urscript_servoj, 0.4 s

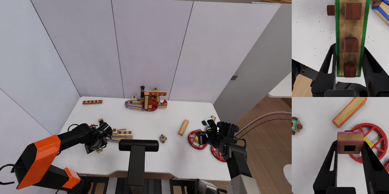R joints -16 65 -56 37 22 -22, 238 -330 182, 68 18 -71, 25 -97 0, 31. L joints -40 83 -57 56 17 -71, 178 248 83, 21 13 -97, 55 -84 1, 31. Camera -100 -13 808, 70 -1 -72, 3 -100 4
servoj([-0.2848, 1.1359, -0.9770, 0.6513, 0.3881, -0.3852]) # right
rq_move(174) # right
servoj([-0.6902, 1.4530, -0.9958, 0.9692, 0.2910, -1.2391]) # left
rq_move(172) # left

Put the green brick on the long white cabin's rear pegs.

rq_move(255) # right
servoj([-0.5200, 1.2741, -1.2336, 1.2197, 0.2084, -1.1920]) # left
rq_move(255) # left
